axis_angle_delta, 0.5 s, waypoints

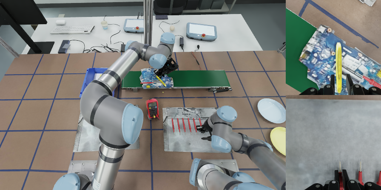R 293 -333 28, 3 -1 -100, 0 100 -1, 10. L 652 -84 139, -1 0 -100, -56 83 1, 22. Camera 48 39 930, 50 1 -87, -1 -100 -1

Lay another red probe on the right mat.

right position: -0.1 0.0 -0.3; rotation: 0.51 0.63 0.58 0.1; gripper: 2.2
left position: -0.4 -0.2 -4.8; rotation: -0.47 -0.85 0.24 0.2; gripper: 2.2
